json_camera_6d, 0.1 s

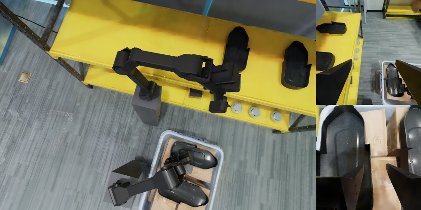R 164 383 1100, 44 37 81, -34 91 -23, 43. L 283 -39 698, 73 32 60, -22 95 -24, 85. Camera 1003, 0 -23 -97
{"right": {"position": [0.164, 0.383, 1.100], "rotation": [0.830, 0.173, -0.531, -0.340, 0.911, -0.233], "gripper": 0.043}, "left": {"position": [0.283, -0.039, 0.698], "rotation": [0.647, -0.040, -0.761, -0.221, 0.945, -0.239], "gripper": 0.085}}

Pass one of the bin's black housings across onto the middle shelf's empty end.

{"right": {"position": [0.167, 0.382, 1.108], "rotation": [0.832, 0.169, -0.529, -0.334, 0.913, -0.234], "gripper": 0.040}, "left": {"position": [0.283, -0.039, 0.698], "rotation": [0.647, -0.040, -0.762, -0.222, 0.946, -0.238], "gripper": 0.085}}
